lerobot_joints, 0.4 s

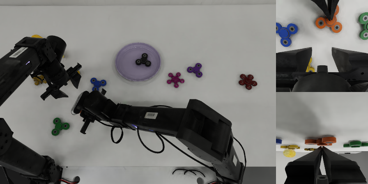R joints 66 122 78 6 0 -2, 234 214 25, 30 73 -62, -92 38 0, 0. L joints -5 99 74 -68 4 -55, 293 257 57, -6 -6 -100, -76 65 1, 42. Camera 4 -6 700, 41 1 -91, 0 -100 -1
{"right_j1.pos": 66.0, "right_j2.pos": 122.5, "right_j3.pos": 78.0, "right_j4.pos": 6.4, "right_j5.pos": -0.4, "right_j6.pos": -2.3, "right_grip.pos": 0, "left_j1.pos": -5.4, "left_j2.pos": 99.2, "left_j3.pos": 74.4, "left_j4.pos": -67.9, "left_j5.pos": 4.1, "left_j6.pos": -54.6, "left_grip.pos": 48}

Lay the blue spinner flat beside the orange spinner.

{"right_j1.pos": 66.5, "right_j2.pos": 99.4, "right_j3.pos": 48.7, "right_j4.pos": 17.1, "right_j5.pos": -1.3, "right_j6.pos": -3.0, "right_grip.pos": 0, "left_j1.pos": -15.7, "left_j2.pos": 88.7, "left_j3.pos": 62.8, "left_j4.pos": -52.3, "left_j5.pos": -6.4, "left_j6.pos": -28.2, "left_grip.pos": 55}
